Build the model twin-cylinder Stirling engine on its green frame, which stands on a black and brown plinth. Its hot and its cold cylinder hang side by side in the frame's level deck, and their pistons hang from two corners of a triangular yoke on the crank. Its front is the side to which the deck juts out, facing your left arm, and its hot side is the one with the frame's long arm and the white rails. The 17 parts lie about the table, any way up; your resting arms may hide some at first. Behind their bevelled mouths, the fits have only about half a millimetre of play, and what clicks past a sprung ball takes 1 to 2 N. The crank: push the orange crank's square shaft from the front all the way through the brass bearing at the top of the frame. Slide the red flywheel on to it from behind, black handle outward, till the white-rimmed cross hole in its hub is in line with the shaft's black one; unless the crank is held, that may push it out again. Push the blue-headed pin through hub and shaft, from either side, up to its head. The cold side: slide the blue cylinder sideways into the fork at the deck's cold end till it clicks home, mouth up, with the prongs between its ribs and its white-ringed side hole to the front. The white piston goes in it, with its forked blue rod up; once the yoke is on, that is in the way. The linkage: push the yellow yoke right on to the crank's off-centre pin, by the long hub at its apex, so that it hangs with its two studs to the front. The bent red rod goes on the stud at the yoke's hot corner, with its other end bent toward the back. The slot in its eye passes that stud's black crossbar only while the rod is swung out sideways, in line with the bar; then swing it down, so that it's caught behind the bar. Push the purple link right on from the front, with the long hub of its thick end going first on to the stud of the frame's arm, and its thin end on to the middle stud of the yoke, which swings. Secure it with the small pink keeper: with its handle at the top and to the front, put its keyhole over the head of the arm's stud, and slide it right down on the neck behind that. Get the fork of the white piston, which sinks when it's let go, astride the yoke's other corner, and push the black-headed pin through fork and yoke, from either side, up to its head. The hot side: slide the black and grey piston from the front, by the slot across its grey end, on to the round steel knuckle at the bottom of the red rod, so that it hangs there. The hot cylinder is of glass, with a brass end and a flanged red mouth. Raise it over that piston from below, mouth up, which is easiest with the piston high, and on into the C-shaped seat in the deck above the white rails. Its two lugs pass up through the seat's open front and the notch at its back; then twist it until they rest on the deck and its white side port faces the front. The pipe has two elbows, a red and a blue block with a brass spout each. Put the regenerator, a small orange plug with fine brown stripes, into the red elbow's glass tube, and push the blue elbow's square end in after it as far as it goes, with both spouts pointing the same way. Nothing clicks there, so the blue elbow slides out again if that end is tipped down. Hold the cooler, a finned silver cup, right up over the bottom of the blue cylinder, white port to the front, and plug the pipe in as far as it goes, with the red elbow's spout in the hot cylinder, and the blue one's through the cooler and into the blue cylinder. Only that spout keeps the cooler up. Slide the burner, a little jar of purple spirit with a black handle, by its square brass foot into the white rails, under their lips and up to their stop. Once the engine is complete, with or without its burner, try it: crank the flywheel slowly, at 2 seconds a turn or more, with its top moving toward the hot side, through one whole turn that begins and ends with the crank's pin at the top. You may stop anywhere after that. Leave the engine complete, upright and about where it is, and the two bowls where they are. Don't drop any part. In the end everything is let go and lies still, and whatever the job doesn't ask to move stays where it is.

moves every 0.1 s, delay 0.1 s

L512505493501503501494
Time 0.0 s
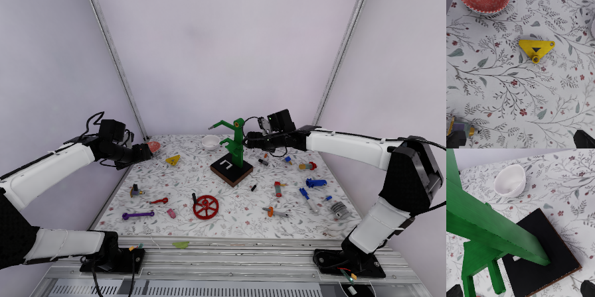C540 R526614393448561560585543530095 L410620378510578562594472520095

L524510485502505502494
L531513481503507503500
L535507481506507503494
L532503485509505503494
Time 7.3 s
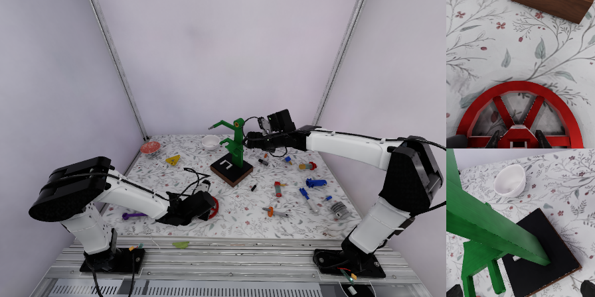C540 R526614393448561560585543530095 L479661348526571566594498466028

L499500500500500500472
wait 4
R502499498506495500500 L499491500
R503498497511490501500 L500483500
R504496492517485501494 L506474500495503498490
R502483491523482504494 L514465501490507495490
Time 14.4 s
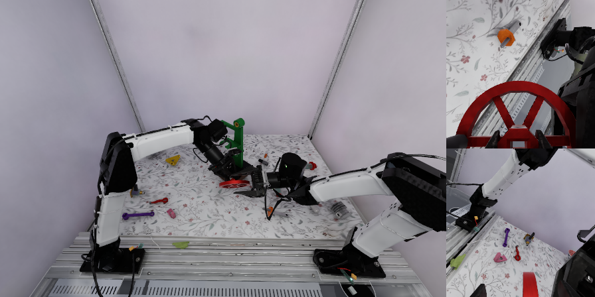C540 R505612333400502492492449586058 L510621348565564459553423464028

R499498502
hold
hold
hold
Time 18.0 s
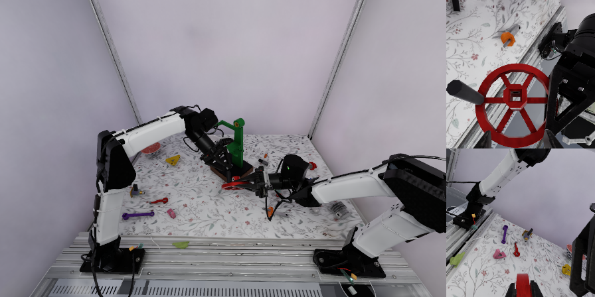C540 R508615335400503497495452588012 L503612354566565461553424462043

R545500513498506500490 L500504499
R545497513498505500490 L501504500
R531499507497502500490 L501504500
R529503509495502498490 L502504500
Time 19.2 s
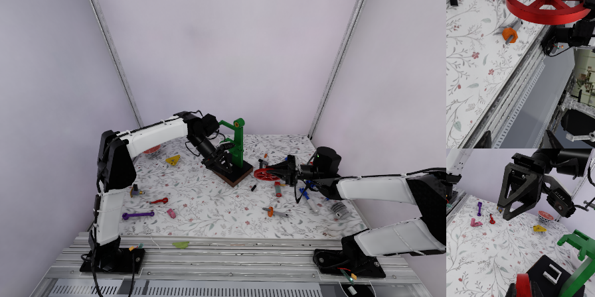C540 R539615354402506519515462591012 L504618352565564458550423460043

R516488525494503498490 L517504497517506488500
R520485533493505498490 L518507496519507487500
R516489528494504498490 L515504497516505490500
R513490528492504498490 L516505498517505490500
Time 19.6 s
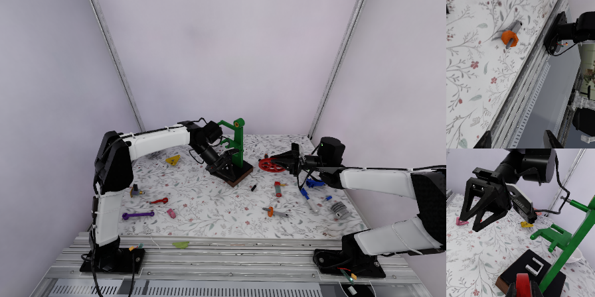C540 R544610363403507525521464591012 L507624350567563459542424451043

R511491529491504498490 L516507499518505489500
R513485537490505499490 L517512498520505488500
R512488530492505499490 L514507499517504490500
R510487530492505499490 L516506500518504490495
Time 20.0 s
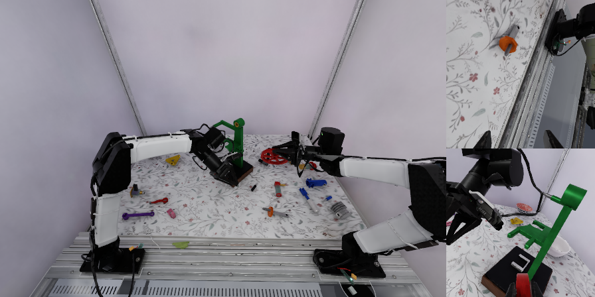C540 R546605373405509529525467591012 L511629348569561461533426442043

R509487532490506499490 L518505502520504488495
R509482541489508499490 L518510499521504488500
R510486533491508499490 L515506499517503490500
R507486532490508499490 L516504501518503489500
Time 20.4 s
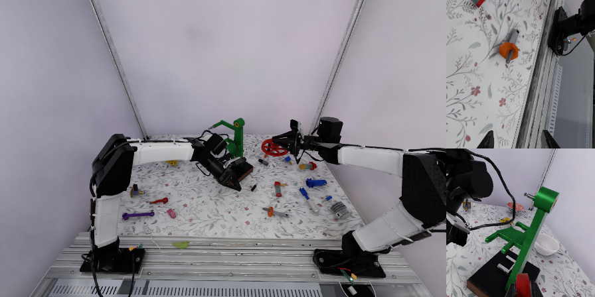C540 R547600383406510533529470591012 L514634346571560463524430433038

R505487533489508499490 L518503502519503487500
R503481541489509499490 L519510500521503487500
R500478544489511499490 L520513498521504487500
R498478542489511499490 L522511499522504486500
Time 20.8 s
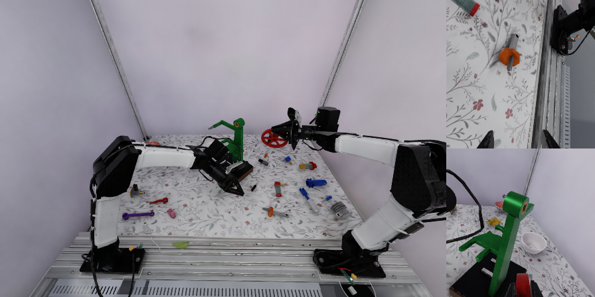C540 R548594393409513539535474590012 L518639344575558466515436424038

R496479541488511499490 L523512501521504485500
R497488529489508500490 L518510503517502488500
R494489527489509500490 L518515502516502489500
R491489528488510500490 L518521501516501489500
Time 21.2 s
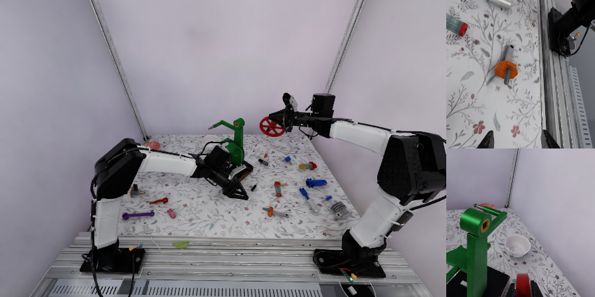C540 R546587406413515547543479588012 L522641343579553470503447415038

R487481536488512500490 L519526498517502489500
R490483527491509500490 L515522499514501492500
R488486525490511500490 L516519500515501490494
R484490523489513500490 L517517501516501488494
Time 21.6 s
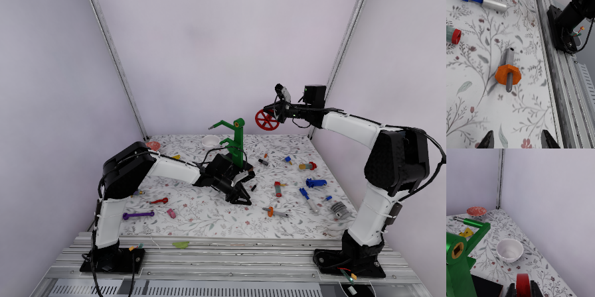C540 R541582415417518552550484585012 L526647341582549471495456411037

R479488527488514500490 L517520499516501488500
R482490520490512500490 L515520498514500491500
R486496512491512500490 L510512500510499493500
R490501506491512500490 L507503503508498495500
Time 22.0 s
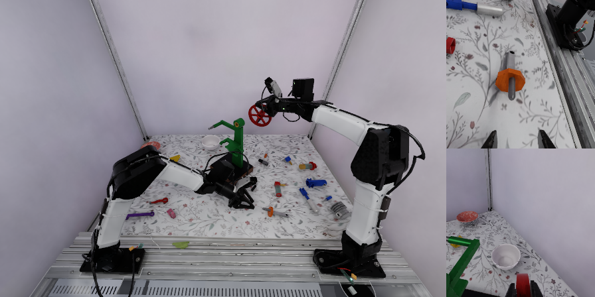C540 R533579421422521558558491581012 L530653340585545472488465407033

R489501504493511500490 L504500505506497496500
R491498504494510500490 L502502503505497498500
R491496503496508500490 L502503503504496498500
R494493503497507500490 L501504503504496499500
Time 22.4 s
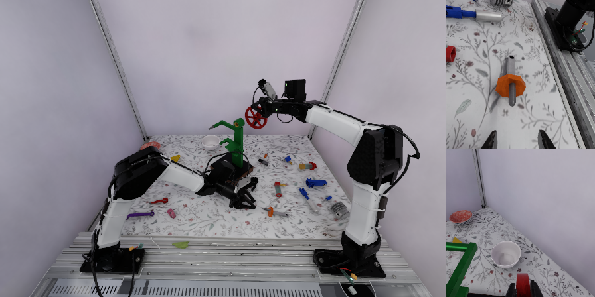C540 R528582422427526563565496576012 L531652340586544473486469406033

R496492503498507500490 L501504502503497499500
R496492503498506501490 L502502501
R495493502498505501490
R496493502499505501490
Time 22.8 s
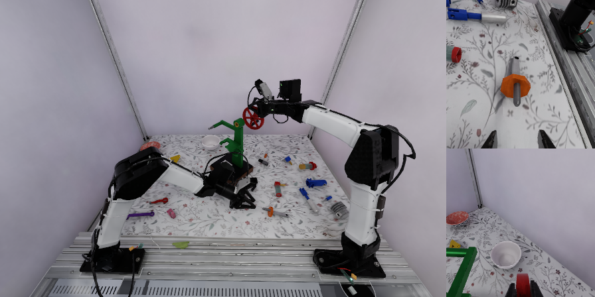C540 R526583423430528566568498573012 L531653341587543477488472405033

R498491501499504500490 L499502499
R500490501 L499503499
R502489501 L499503499
R503489501
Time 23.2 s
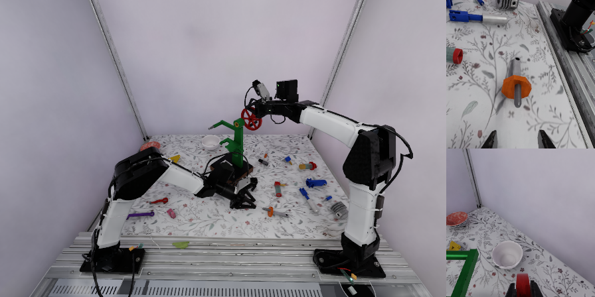C540 R524583423432529567570499572012 L531653341587543478489473404033

R503490501
R503490500
R502491500
R502494500
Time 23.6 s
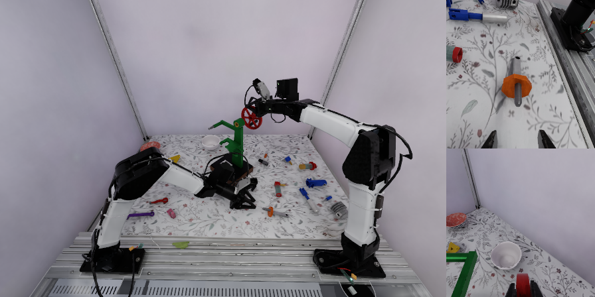C540 R524582423432529568570499571012 L531653341587543477489473404033

R502498500
R501499500
hold
hold
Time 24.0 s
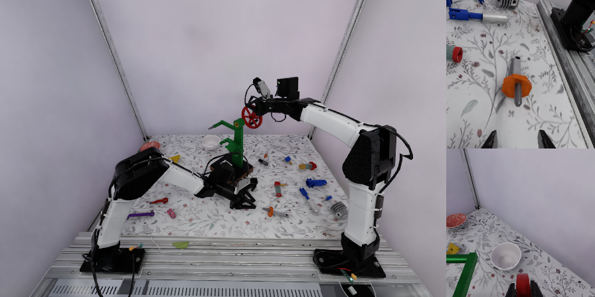C540 R524581423432529568571499571012 L531653341587543477489473404033

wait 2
L511504497
L521509495499500501500
L528511495
L525504498
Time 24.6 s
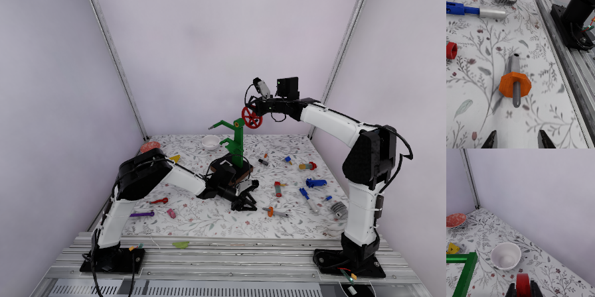C540 R524581423433529568571499571012 L533656339586544476488471405033

L521499502501497499500
L518496505502496498500
L519497505502497498500
L517497504502497498500
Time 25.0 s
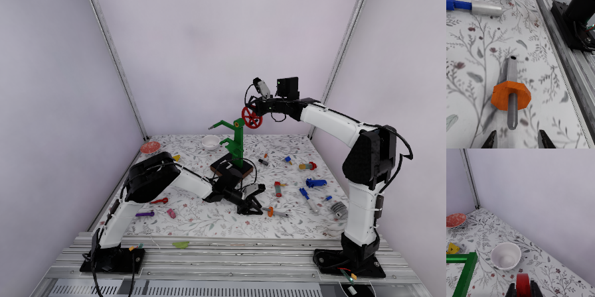C540 R524581423433529568571499571012 L539659337586545475488469406033

L516495504503498498500
L515493505503498497500
L516493505503498497500
L515495505503498497500
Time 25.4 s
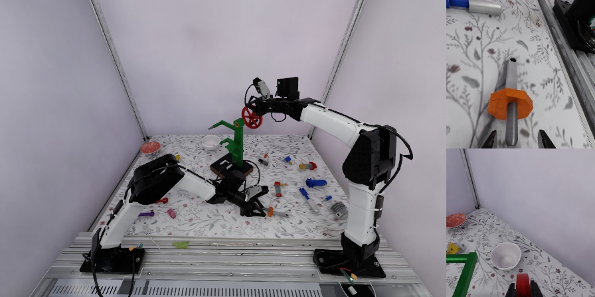C540 R524581423433529568571499571012 L542661337586545475489469406033

L514495504503498498500
L511493505503498498500
L510490506503498497500
L507490506502498497500
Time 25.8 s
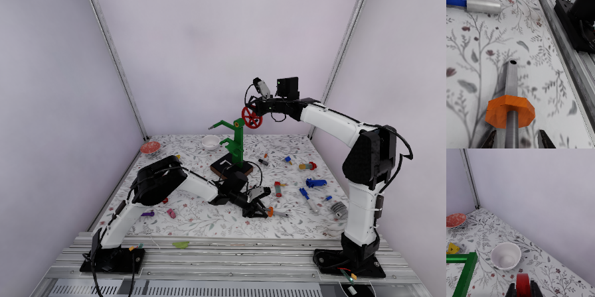C540 R524581423433529568571499571012 L544662336586545475489469406033

L507491506502498498500
L507491506502498498500
L507491506503498497500
L506492505502498498500
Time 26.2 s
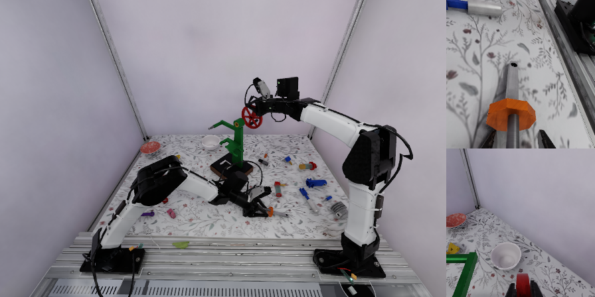C540 R524581423433529568571499571012 L544661337586545476489469405033

L503495504
L503496502
L502497501
L501498500
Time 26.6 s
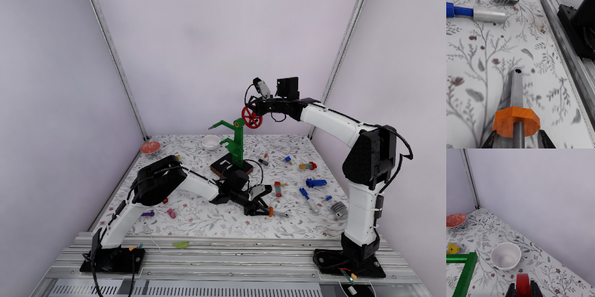C540 R524581423433529568571499571012 L545660338587545477490471405033

hold
hold
hold
L500498500501500499467
L500499500501500499467
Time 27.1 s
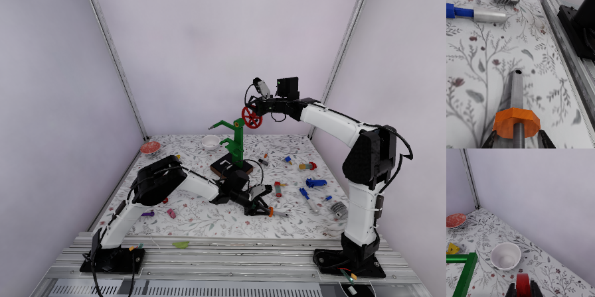C540 R524581423432529568571499571012 L545660338587544478490471405025

L500499500500500499483
L499500500500501500492
L499500500500501500492
L499500500500501500492
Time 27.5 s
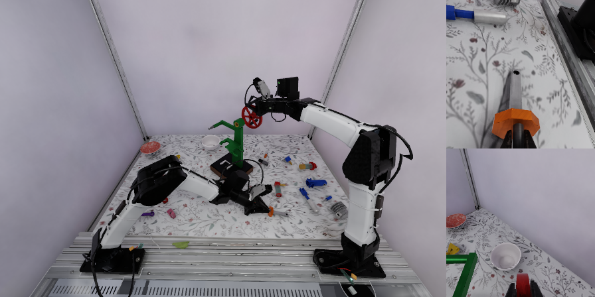C540 R524581423432529568571499571012 L546660338587544478490471405009

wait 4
L499491501500500500492
L499483503
L494473504506498501492
L489463505512496502492
L482454508519494503492
L476449515524491503492
L471451521526489504492
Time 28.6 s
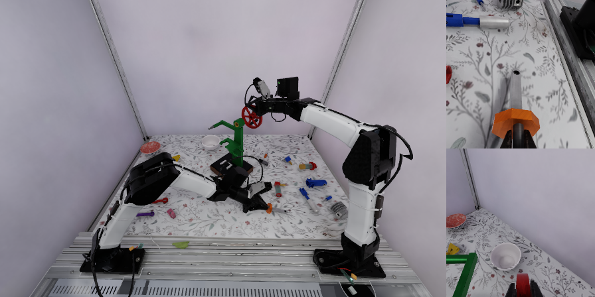C540 R524581423432529568571499571012 L543653339586548484493479402009

L468459524527488506492
L465465526527488507492
L463467526527488508492
L462466526527488508492
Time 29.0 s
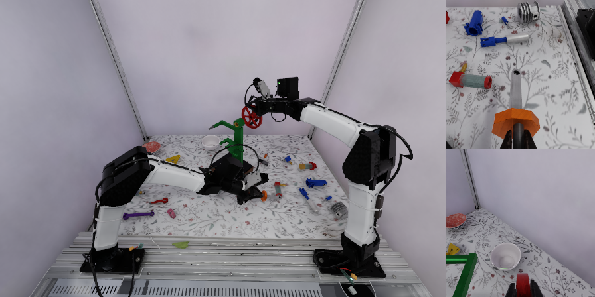C540 R524581423432529568571499571012 L536640344586552503502503400009

L461463526527487507492
L461462528528487507492
L460462530528487507492
L459463532528487507492
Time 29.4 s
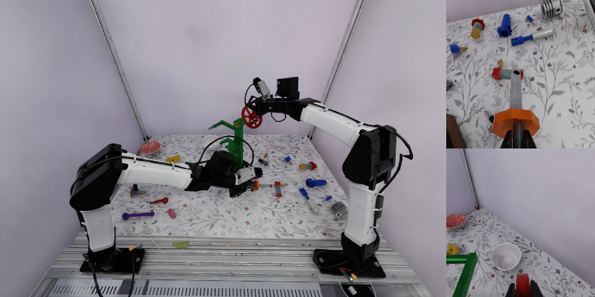C540 R524581423432529568571499571012 L528630349582553522509527404009

L458464533527486507492
L457464535527486507492
L458463535527486507492
L458463535528486507492
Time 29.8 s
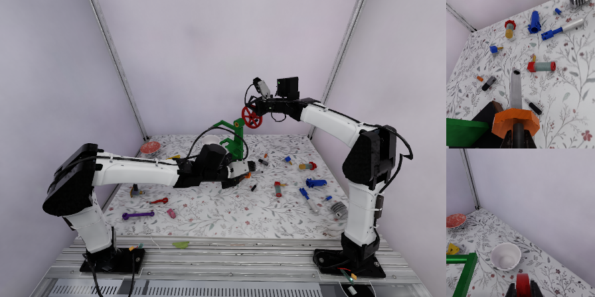C540 R524581423432529568571499571012 L519620356577549541514549414009

L458463535528485507492
L460464535528485507492
L462461535528485505492
L464459536529486504492
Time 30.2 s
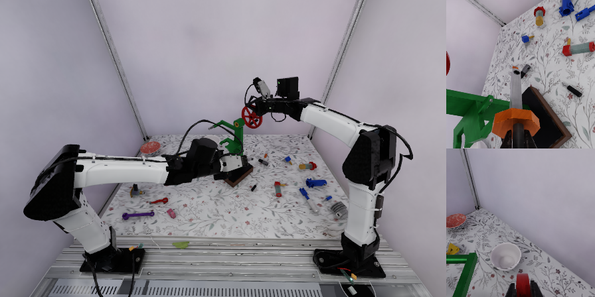C540 R524581423432529568571499571012 L511612363570543558516569429009

L465457535529486503492
L467456535530486503492
L468455534530485502492
L471456532530486502492
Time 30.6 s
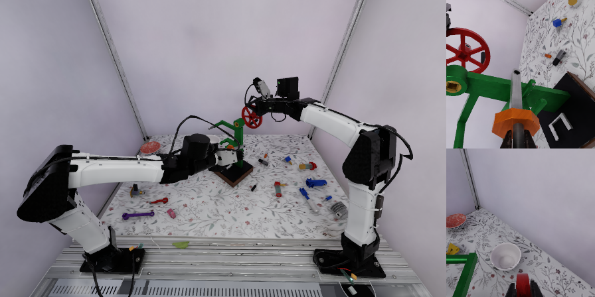C540 R524581423432529568571499571012 L504605372562531572516585449009

L472457531530485501492
L477465524523488500492
L481475516515490499492
L486487510508493499492
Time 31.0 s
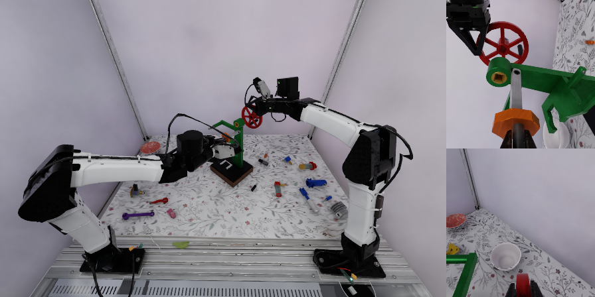C540 R524581423432529568571499571012 L500596379556514582517594472009

L488494508505494499492
L488496507503495499492
L488497507502495499492
L490499506501495499492
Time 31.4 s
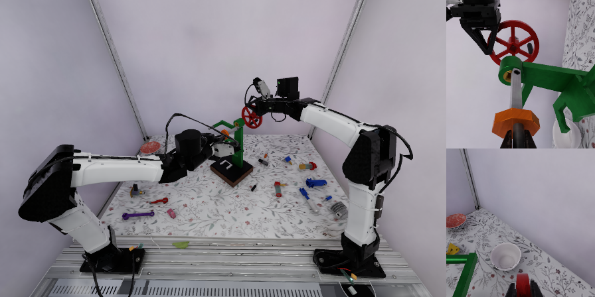C540 R524581423432529568571499571012 L499594380554511583517596477009

L493498503501497499492
L496497501
L498497500
L499497499
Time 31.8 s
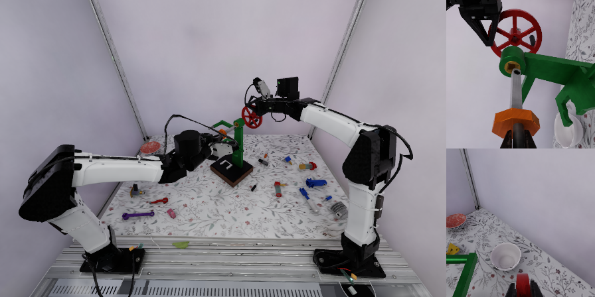C540 R524581423432529568571499571012 L497594381551510585518596478009

L500497499
L500497498
L500497498
L500497498
L500497499
L500497499
hold
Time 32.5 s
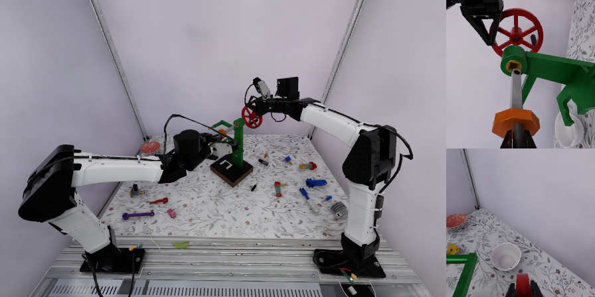C540 R524581423432529568571499571012 L497594381551509585519596478009

hold
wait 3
L502500502503500503492
L504499505506500507492
L505498507509500510492
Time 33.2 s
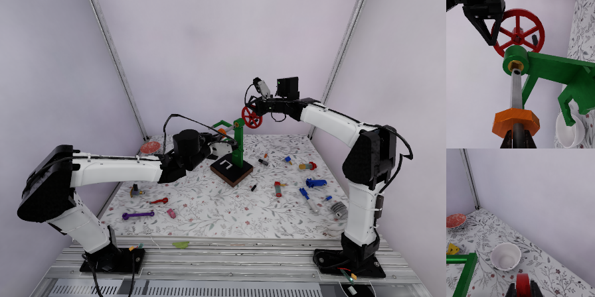C540 R524581423432529568571499571012 L497593381551509585518596479009

L505499506508500508492
L505499506505499505492
L506501505503500503492
L506503505
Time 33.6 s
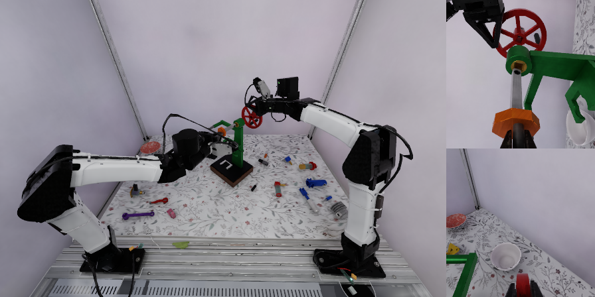C540 R524581423432529568571499571012 L496592382551507586511598485009

L507503505
L506503505
L506502505
L503499503
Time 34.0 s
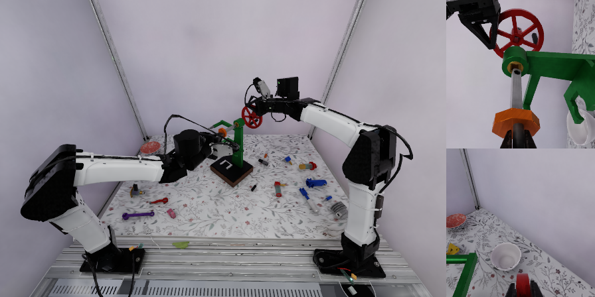C540 R524581423432529568571499571012 L497594382551508586509599485009

L501495502
L500495501
L500497500
hold
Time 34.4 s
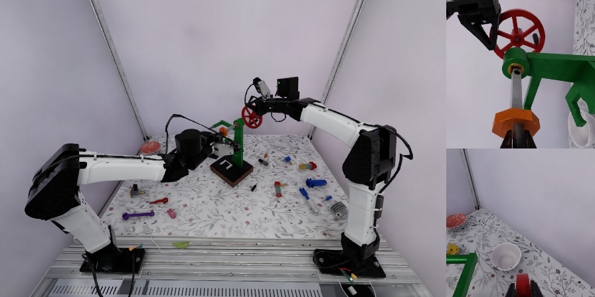C540 R524581423432529568571499571012 L498593383551507586510599486009

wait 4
L502501501
L504501502
L505501503
L506502504
L505502503
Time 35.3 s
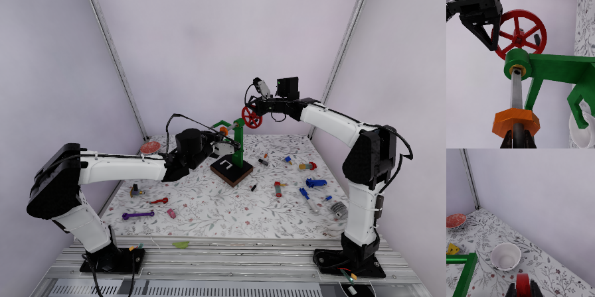C540 R524581423432529568571499571012 L499593384551507586510599486009

L503501502
L502500501
L502500500
L502500500
L502500500
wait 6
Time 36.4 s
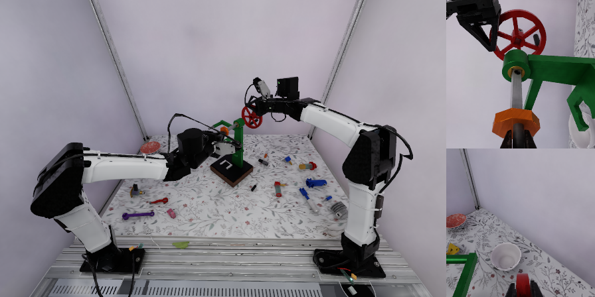C540 R524581423432529568571499571012 L499593384550507586510599486009

hold
hold
L505500504
L510500507501501500492
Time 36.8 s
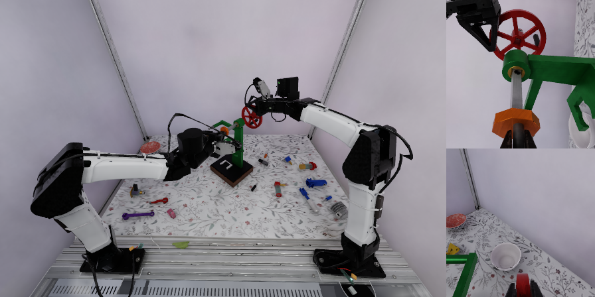C540 R524581423432529568571499571012 L499593384550507586509599486009

L513500511
L513500511
L512500510
L512500510
